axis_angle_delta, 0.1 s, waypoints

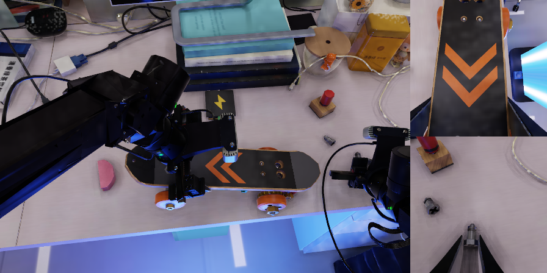R 316 -330 12, 73 -13 -67, -17 -98 1, 16. L 305 -5 93, -4 -50 -87, -100 7 0, 80. Camera 77 17 605, 49 -5 -87, -11 -99 0

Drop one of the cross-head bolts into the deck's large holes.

right position: -0.2 0.1 -0.2; rotation: 0.60 0.75 0.30 0.5; gripper: 0.0
left position: 0.0 0.1 -0.1; rotation: 0.97 0.08 0.22 0.4; gripper: 3.9
